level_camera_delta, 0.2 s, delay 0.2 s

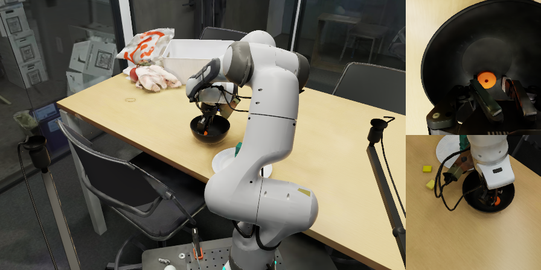R -4 820 1188, -20 98 5, -39 -3 -92, 48. Camera 842, 0 57 82, 100 1 0

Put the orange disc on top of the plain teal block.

R501503506503499499501
